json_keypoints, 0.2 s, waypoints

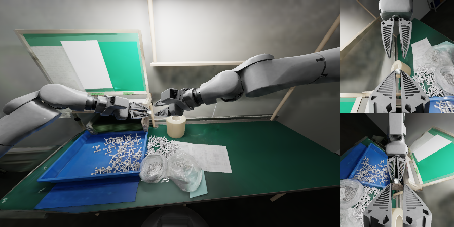R 487 99 402, 50 71 -50, 71 0 71, 40. L 513 153 368, 50 -71 -50, -71 0 -71, 16. Base. Camera 52 25 653, 85 0 -53, -1 -100 -1
{"right": {"points": [427.2, 13.5, 461.7, 465.4, 98.6, 380.4, 508.0, 98.9, 423.0]}, "left": {"points": [453.1, 237.8, 427.7, 500.7, 153.2, 355.0, 526.1, 153.2, 380.4]}, "base": [0.0, 0.0, 0.000]}

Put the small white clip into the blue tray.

{"right": {"points": [427.5, 13.4, 461.7, 465.3, 98.5, 380.1, 508.5, 98.7, 423.3]}, "left": {"points": [464.6, 255.2, 424.9, 518.0, 170.1, 357.3, 541.5, 173.2, 379.9]}}
